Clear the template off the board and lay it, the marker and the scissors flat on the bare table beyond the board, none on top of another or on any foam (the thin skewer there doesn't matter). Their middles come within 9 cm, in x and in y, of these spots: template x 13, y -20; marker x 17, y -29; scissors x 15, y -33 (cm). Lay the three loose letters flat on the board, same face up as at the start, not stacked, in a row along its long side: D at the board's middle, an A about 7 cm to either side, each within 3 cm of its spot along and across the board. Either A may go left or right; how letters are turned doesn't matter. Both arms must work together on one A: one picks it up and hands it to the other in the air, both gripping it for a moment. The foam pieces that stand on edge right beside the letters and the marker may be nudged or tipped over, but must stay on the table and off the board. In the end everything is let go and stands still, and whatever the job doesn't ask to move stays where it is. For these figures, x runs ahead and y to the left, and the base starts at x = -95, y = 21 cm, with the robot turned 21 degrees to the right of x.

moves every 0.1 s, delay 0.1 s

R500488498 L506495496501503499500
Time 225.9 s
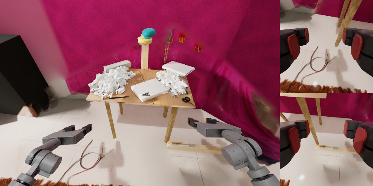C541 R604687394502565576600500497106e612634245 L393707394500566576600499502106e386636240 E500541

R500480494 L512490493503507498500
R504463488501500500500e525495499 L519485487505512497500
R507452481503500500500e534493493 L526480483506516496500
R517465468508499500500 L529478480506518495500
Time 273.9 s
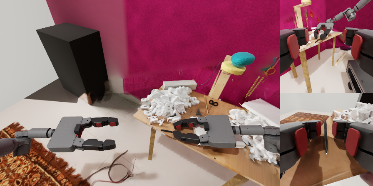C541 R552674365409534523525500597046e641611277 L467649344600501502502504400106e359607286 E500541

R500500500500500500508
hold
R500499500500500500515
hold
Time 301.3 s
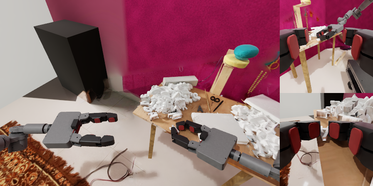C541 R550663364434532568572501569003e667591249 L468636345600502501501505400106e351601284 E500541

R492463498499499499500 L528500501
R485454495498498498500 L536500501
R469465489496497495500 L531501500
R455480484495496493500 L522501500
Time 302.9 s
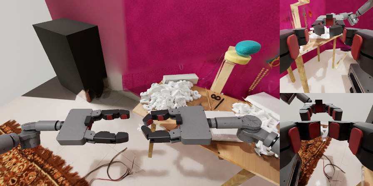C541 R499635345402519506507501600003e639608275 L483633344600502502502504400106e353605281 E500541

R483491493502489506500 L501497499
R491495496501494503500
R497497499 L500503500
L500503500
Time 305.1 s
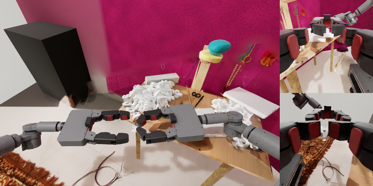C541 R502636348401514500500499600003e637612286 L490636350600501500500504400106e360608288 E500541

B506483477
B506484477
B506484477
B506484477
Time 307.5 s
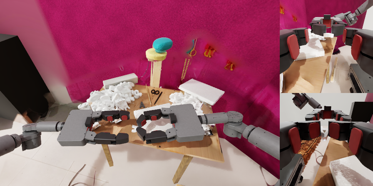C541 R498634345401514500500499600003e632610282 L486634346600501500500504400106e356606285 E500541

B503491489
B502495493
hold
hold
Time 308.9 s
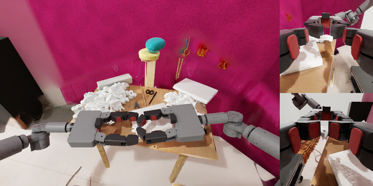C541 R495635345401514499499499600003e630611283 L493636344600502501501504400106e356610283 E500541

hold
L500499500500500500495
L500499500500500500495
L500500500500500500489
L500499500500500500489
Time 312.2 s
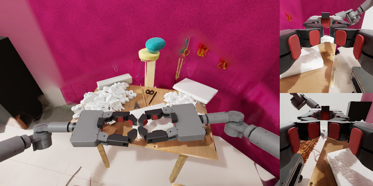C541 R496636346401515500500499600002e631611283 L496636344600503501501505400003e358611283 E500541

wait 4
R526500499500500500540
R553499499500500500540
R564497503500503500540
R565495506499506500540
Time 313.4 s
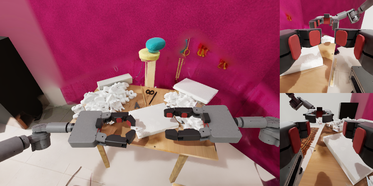C541 R542632350402513515516500599106e652605266 L494638348600504506505505400003e358612282 E500541

R563494510500510501500 L507510532500491503500
R561494509500509500500 L509510533500491503500
R546495507500507500500 L510510533499490504500
R533496505500505501500 L510509533499490504500
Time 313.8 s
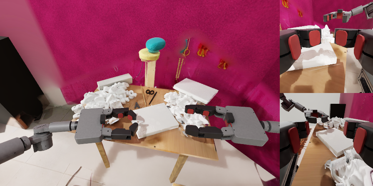C541 R563630354405513527527499596106e658603259 L497641361598508518517504402003e359613281 E500541

R516498502 L509512532500491503500
R504499500 L509514531500491503500
L506520520500494502500
L502525509
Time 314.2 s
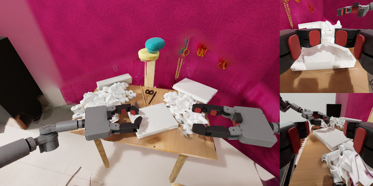C541 R567631354405512528529500596106e659602258 L500649372595513529529505404003e363616281 E500541

L501520502
L501512501
L501505500
hold
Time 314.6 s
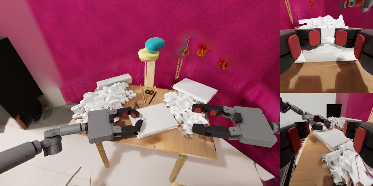C541 R567631354405512528529500596106e659602258 L501654372595513529528505404003e366618281 E500541

hold
hold
L499478500500500501540
L500458500500500501540
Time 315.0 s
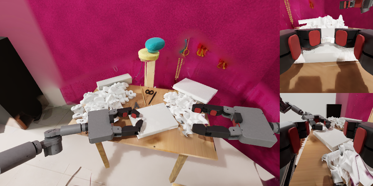C541 R567631354405512528528500596106e659602258 L501652372595514529529504404032e364616281 E500541

L490466499500501502540
L480484499500502504540
L465496497499504509540
L454499494499505511525
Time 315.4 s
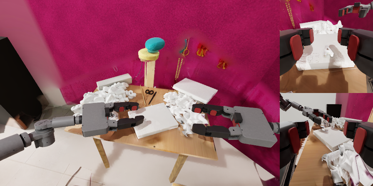C541 R567631354405512528528500596106e659602258 L493643371595520525525505403098e354607284 E500541

L447499494500506512510
L446499494500507512500
L446499494499507513500
L446500494499506513500
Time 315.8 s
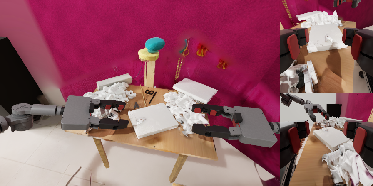C541 R566631354405512528528500596106e659602258 L469641368591538515513508401106e343589287 E500541

L446499494499506513500e491473504
L447500494499507512500e496478505
L447500493499507512500
L448499492499507512500
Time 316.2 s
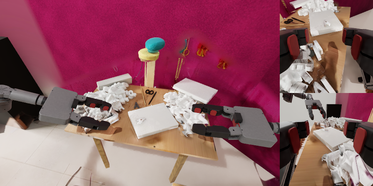C541 R567631354405512528528500596106e659602258 L450642365585552507504507400106e340578290 E500541

L447498493500507513500
L447498493500507513500
L447498493499506512500e510481513
L448499493499506512500e515483515
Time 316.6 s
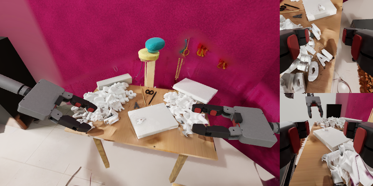C541 R566631354405512528528500596106e659602258 L424642362573568498492506400106e343566296 E500541

L452509493499507512500
L457516494499506510500
L475521496499503506500
L490523498
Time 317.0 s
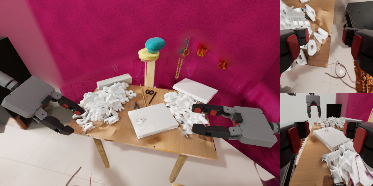C541 R567631354405512528528500596106e659602258 L410648360564576493485503401106e347562300 E500541

L498514500
L499504500
hold
hold
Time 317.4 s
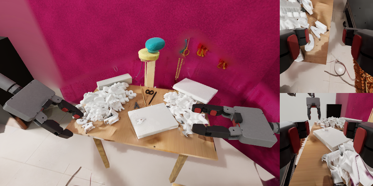C541 R566631354405512528528500596106e659602258 L410652360564576492485503401106e349563300 E500541

hold
L500511500
L500522499
L499521499
L499516499
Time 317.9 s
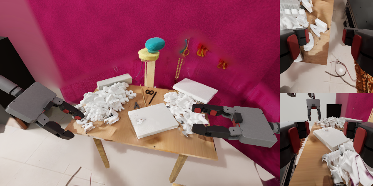C541 R566631354405512528528500596106e659602258 L410658360564576493485503401106e349565300 E500541

L500508500
L500502500
L493500494500498501500
L487501489500496501500
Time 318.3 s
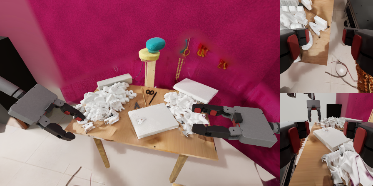C541 R567631354405512528529500596106e659602257 L410659360565576493485505401106e346567298 E500541

L486502487499492500500e468516467
L489501488499490500500e467516462
L490503488499489501500
L493502489499488500500
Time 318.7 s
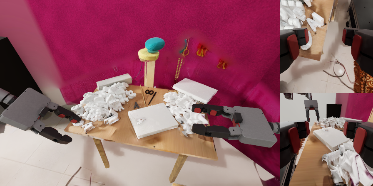C541 R566631354405512528528500596106e659602258 L406659355565576502497504400106e334571284 E500541

L494502490499487500500
L495502491500487500500
L496502492499489500500
L497502492499491501500
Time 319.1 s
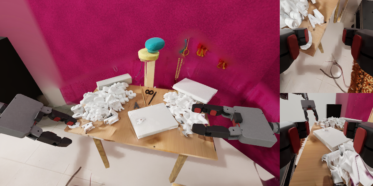C541 R566631354405512528528500596106e659602258 L404659352564576514516504401106e325570270 E500541

L499502496500495501500
L498502498
hold
hold
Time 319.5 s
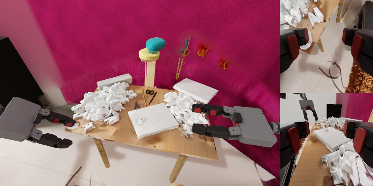C541 R566630354405512528528500596106e659602258 L404659351563576515518505402106e323568266 E500541

hold
L499488500499499499500
L499476501
L498479508503496492500
L497487516506493486500
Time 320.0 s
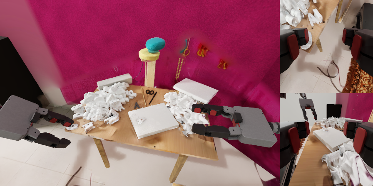C541 R567630354405512528529500596106e659602257 L404652352567572518521505402106e322568264 E500541

L494495519506490482500
L493500520506489480500
L493500522506488479500
L494500521506488479500
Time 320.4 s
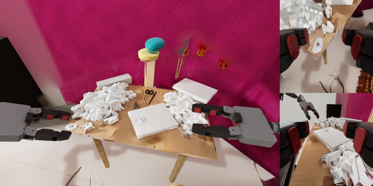C541 R566630354405512528528500596106e659602258 L400652361579551535537506407106e322576257 E500541

L497499516505491484500
L498499511504494489500
L499499505503498495500
L501498501
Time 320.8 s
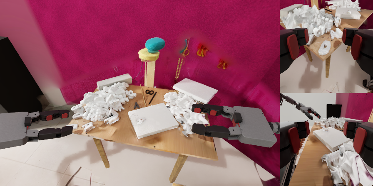C541 R566630354405512528528500596106e659602258 L399652366583534545547503412106e325589254 E500541

hold
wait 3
L497502498501501497500
L495506496502502495500
L497512497502501496500
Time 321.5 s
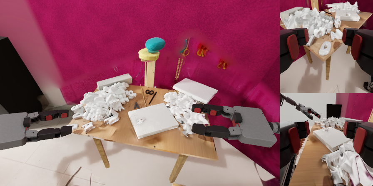C541 R566630354405512528528500596106e659602258 L397654365584531544546503411106e327592256 E500541

L500516499
L500515500
L501509500
L501504500
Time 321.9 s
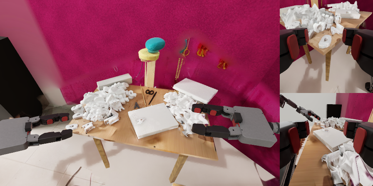C541 R566630354405512528528500596106e659602258 L397659365585529545546503411106e330596259 E500541

hold
hold
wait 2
L501500500500501500495
L503500501500501500495
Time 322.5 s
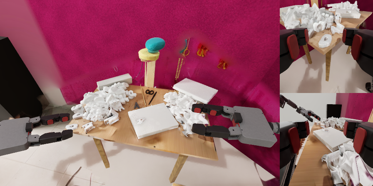C541 R566630354405512528528500596106e659602258 L397660365585529544545503411091e330597260 E500541

L504500502500500500489
L503502502500500500489
L503503501500500500489
L502504500499500500489
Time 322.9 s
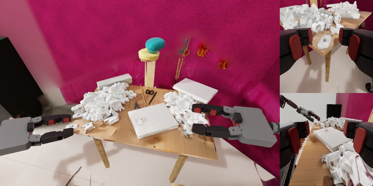C541 R566630354405512528528500596106e659602258 L399660365585529544545504411040e331597260 E500541

L502503501500500500489
L503502502500500500489
L503501501500500500489
L503500501500500500489
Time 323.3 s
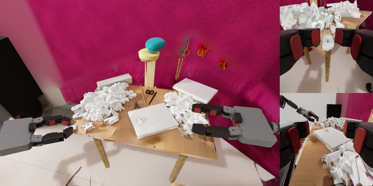C541 R566630354405512528528500596106e659602258 L400662366585530544545504411028e331598261 E500541

L503500502500500500489
L502500501500500500494
L501500501500500500495
L500500500500500500495
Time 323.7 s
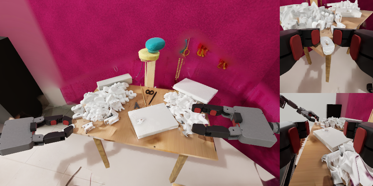C541 R566630354405512528528500596106e659602258 L401661366585529544545504411012e331598261 E500541

hold
hold
hold
hold
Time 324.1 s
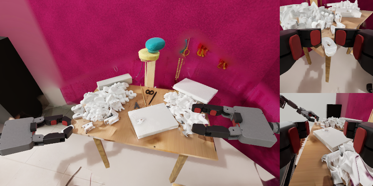C541 R566630354405512528528500596106e659602258 L401662366585529544545504411008e331597260 E500541

L500487500
L501474500
L509462501
L518455503500501500500
L538470505
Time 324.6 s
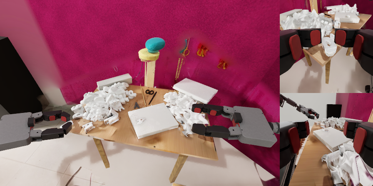C541 R566630354405512528528500596106e659602258 L407645367585529544544504410008e328593256 E500541

L555485507500502500500
L562496507500503500500
L563499508500503500500
L564499509500503500500
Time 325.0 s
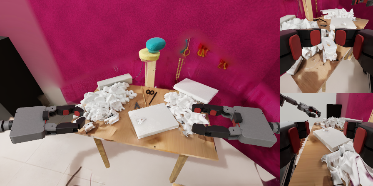C541 R566630353405512527527500596106e659601258 L429643368586529541542503409007e329593256 E500541

L564500509
L565498509501502501500
L564499509501503501500e518507529
L564498509501503500500
